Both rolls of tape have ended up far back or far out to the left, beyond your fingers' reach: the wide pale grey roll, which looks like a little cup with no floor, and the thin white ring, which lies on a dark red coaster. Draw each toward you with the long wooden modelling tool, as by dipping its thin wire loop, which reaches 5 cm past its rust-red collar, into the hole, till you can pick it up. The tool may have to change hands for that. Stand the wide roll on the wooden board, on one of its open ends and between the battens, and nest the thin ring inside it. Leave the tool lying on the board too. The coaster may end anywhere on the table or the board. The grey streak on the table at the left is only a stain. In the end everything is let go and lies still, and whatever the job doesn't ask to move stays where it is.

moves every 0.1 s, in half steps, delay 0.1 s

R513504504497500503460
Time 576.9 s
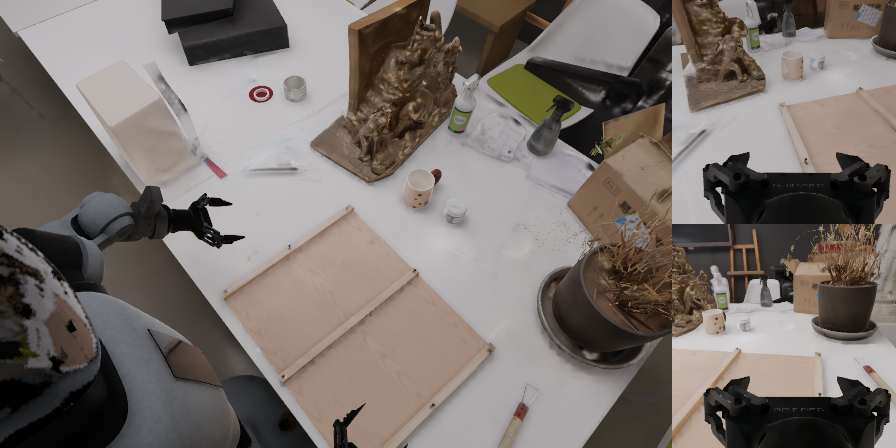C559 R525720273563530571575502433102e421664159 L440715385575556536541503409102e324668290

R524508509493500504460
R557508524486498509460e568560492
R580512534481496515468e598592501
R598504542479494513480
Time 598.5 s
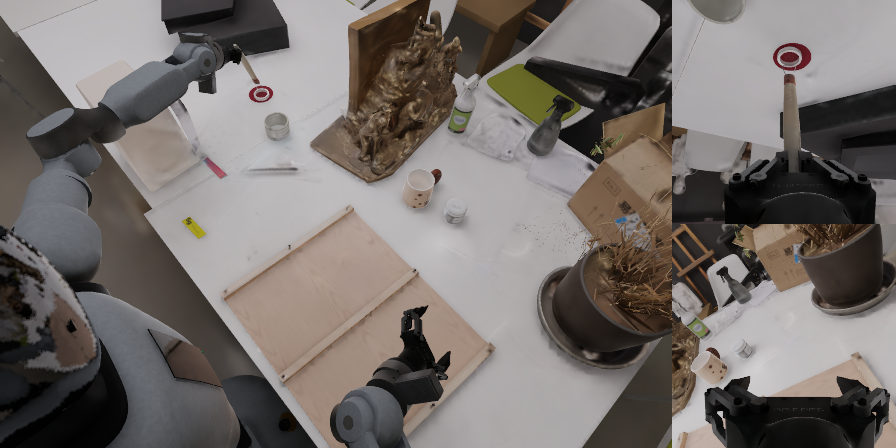C559 R553707316555554563544546422101e542647185 L424701526516554583402500519012e363653386

L496532499
L496524493
L495512479
L495504468
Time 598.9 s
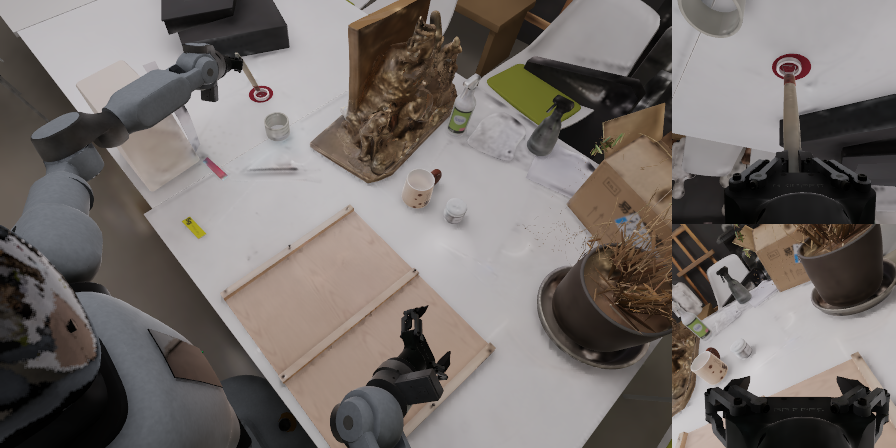C559 R553707316555554563544546422101e542647185 L422706524515555582402500518012e360652384

L493496455
L494496445
L496496434
L496498428
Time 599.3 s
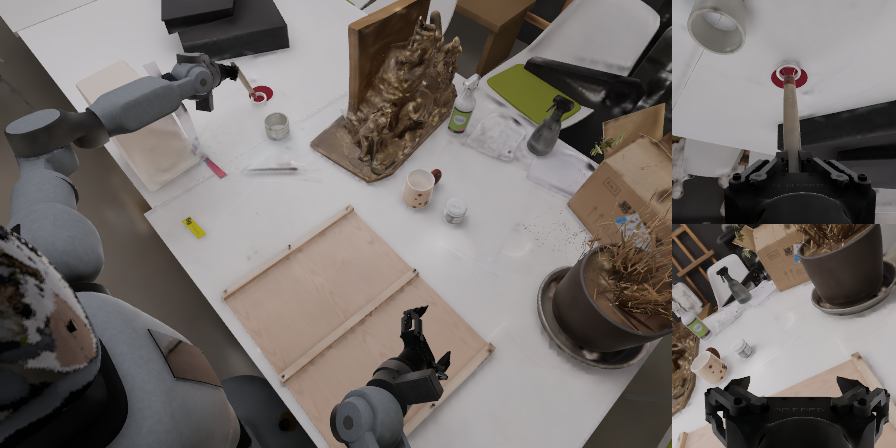C559 R553707316555554563544546422101e542647185 L420706514515554583402500518012e353644382

L497500421
L496502414
L494506410
L491508407
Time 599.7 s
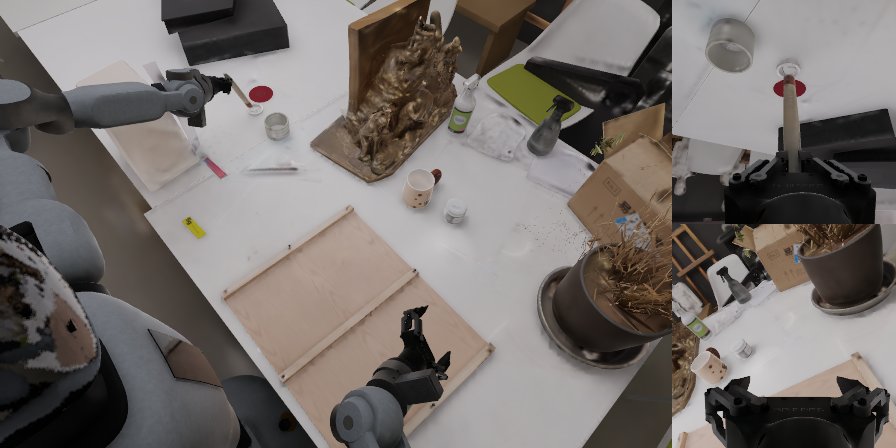C559 R553707316555554563544546422101e542647185 L417705499515553583402501517012e348622381

L491510404
L491508404
L491508407
L490504408e515434487
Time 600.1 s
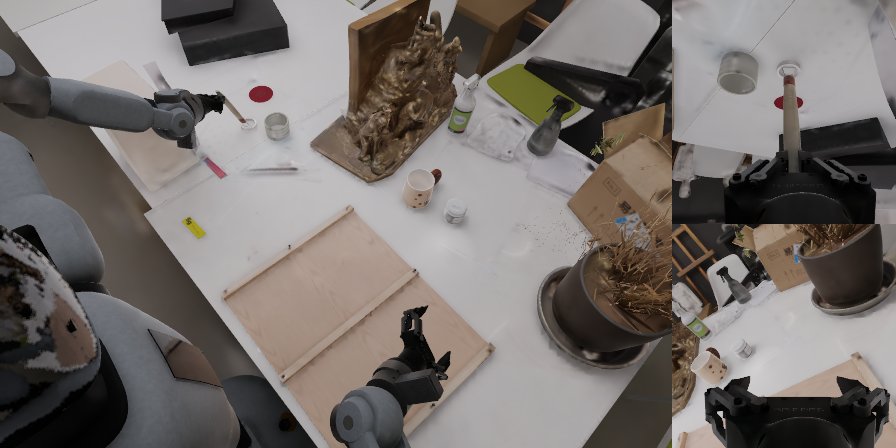C559 R553707316555554563544546422101e542647185 L414705479515554583402500518012e351601378

L489504407e514444485
L489508407
L489508415
L491504428
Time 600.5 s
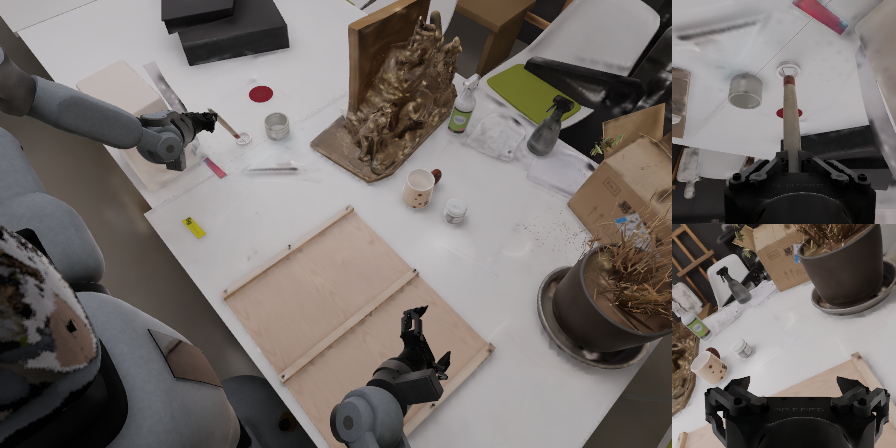C559 R553707316555554563544546422101e542647185 L411706464515554583402499519012e352593376

L494502451
L498502468e480504486
L500498486e477510489
L501502493
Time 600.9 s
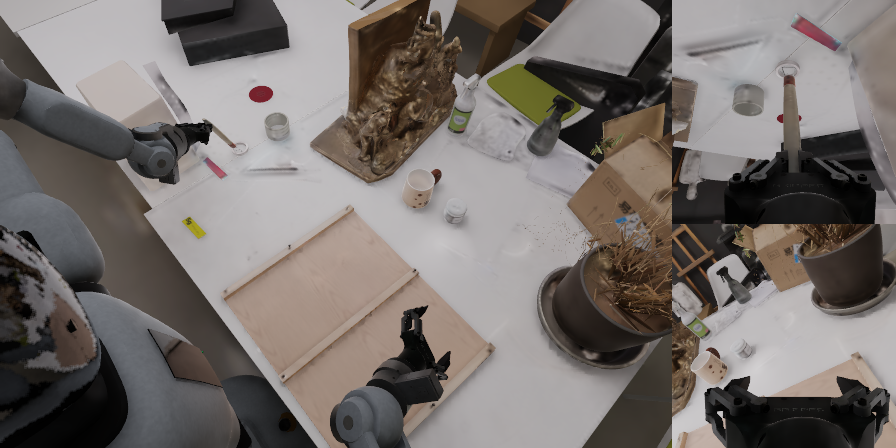C559 R553707316555554563544546422101e542647185 L410706457515554583402499519012e351591374

hold
hold
hold
L501490501
L502480507
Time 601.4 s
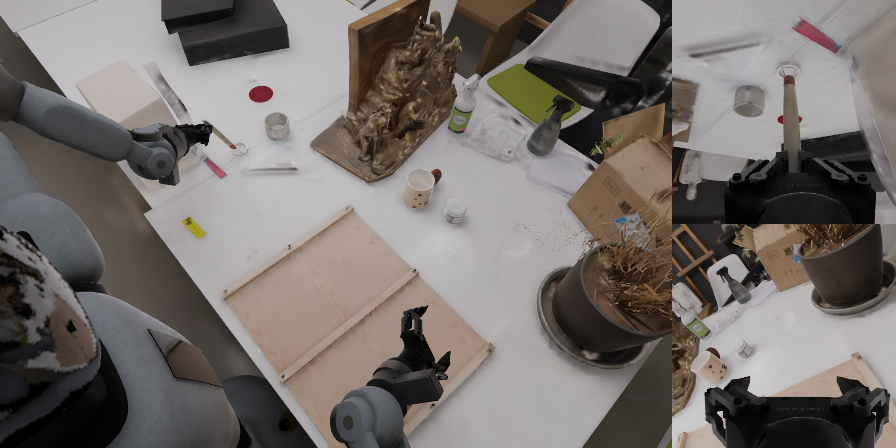C559 R553707316555554563544546422101e542647185 L410706457515555582402499519012e350590373

L504462507500500497490
L509450503498500493490e479474467
L543476472484494471490e461502469
L576508442470486450490
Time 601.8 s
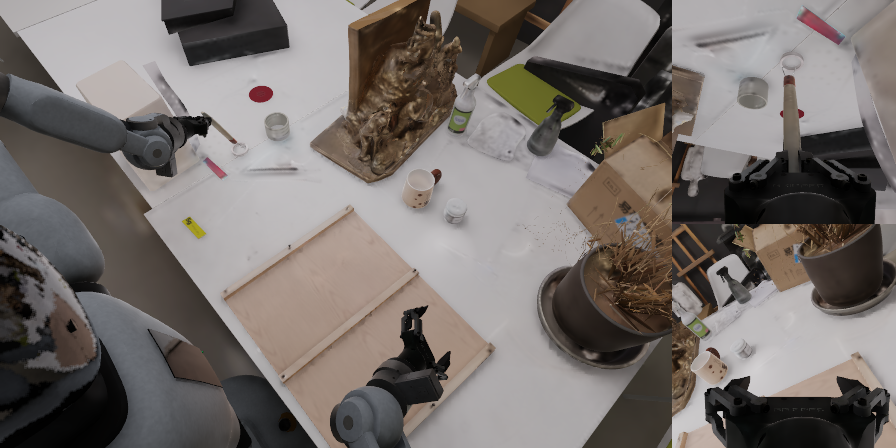C559 R553707316555554563544546422101e542647185 L415700454520559578402515514012e345590369

L600524429466486440490
L601526427464486436490
L598528428464486436490
L595528428464484439490
